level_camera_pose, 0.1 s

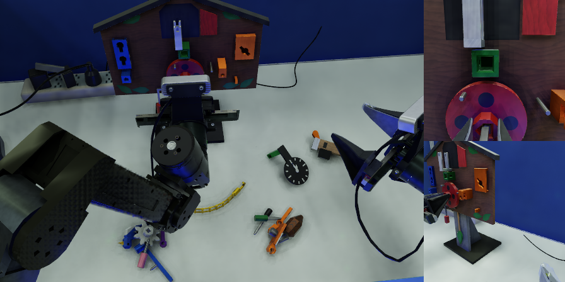R 226 430 432, -69 -8 72, 72 0 70, 89. L -47 431 540, -8 -25 97, 100 1 8, 19. Camera 618, 0 73 68, 100 0 0
R556607358431492572572500570089 L488608385492475597600501508019

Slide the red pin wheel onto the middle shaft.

L488608386492475597600501508000
